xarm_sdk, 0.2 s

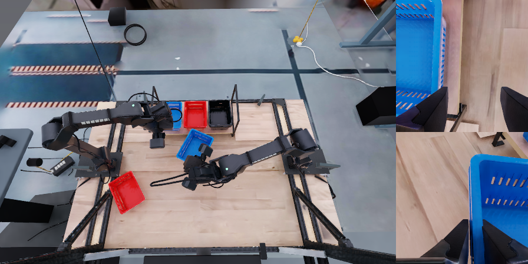R -25 61 140, 45 62 -64, 88 -44 19, 6. L 126 177 148, 21 -23 -95, -98 -5 -20, 34. Camera -258 14 916, 44 0 -90, -1 -100 -1
right.set_servo_cartesian([-25.3, 61.2, 140.0, 163.8, -48.4, 75.4])
right.set_gripper_position(65)
left.set_servo_cartesian([125.9, 176.9, 148.1, -168.1, -13.9, -90.0])
left.set_gripper_position(358)

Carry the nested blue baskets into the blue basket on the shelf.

right.set_servo_cartesian([-25.5, 61.3, 140.0, 163.8, -48.3, 75.4])
right.set_gripper_position(0)
left.set_servo_cartesian([92.6, 189.7, 145.1, -168.2, -14.6, -87.1])
left.set_gripper_position(361)
